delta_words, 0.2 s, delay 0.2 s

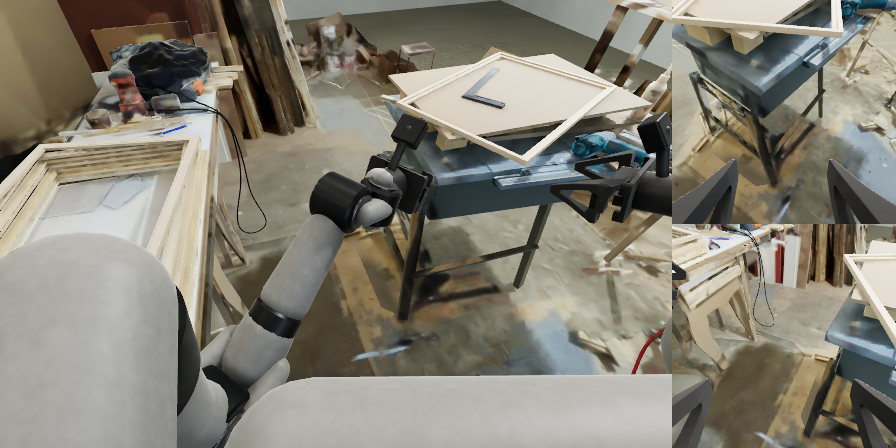R 391 355 438, -62 32 72, 76 1 65, 89. L 139 387 482, 58 42 70, 77 -1 -64, 56. Base. Camera 498, -1 73 69, 100 1 0

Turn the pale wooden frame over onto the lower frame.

R tipaway 0 L left 84 down 1 away 37 tipnear 1 ccw 2 close 1 B500500500
